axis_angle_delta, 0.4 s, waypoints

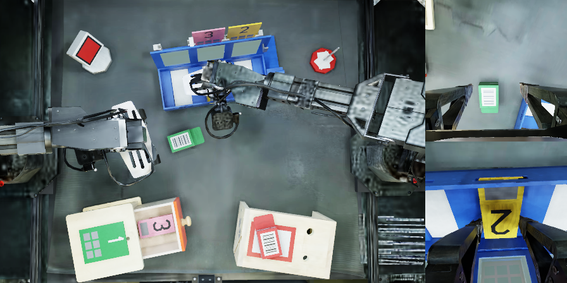R 193 -20 29, 17 3 -99, -14 99 1, 44. L 35 134 103, 0 0 -100, 95 31 0, 63. Camera -1 1 853, 5 -2 -100, 0 -100 2

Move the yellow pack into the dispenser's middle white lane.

right position: -2.1 -0.1 -0.1; rotation: -0.28 0.33 0.90 1.0; gripper: 3.8
left position: 0.0 0.0 0.0; gripper: 6.3
